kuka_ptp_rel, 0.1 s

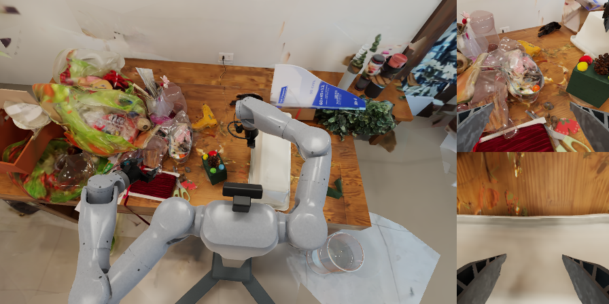R joints 10 -77 -19 -70 14 57 85, 467 -56 165, -1 -19 -98, 100 -5 0, 59. L joints -2 54 6 -128 -62 24 -45, 256 392 257, 74 -33 -58, -40 -92 0, 83. Camera -169 26 1181, 49 3 -87, 8 -100 1

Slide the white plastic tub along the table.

R: PTP_REL {A1 -1.67, A2 -0.59, A3 -0.77, A4 1.07, A5 0.31, A6 -0.56, A7 -1.47}
R: GRIP(58.4)
